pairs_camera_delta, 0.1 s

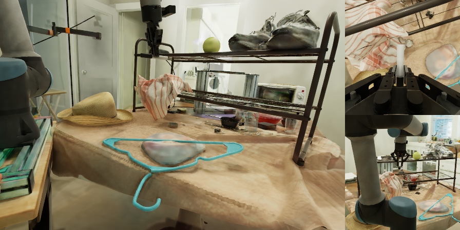R -69 -249 712, 6 94 35, 45 28 -85, 14. Camera 232, 8 -97 -23

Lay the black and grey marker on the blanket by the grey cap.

position x=-13 y=+114 z=-5 rotation rx=-0.8 ry=-0.3 rz=-0.5 grip=-14
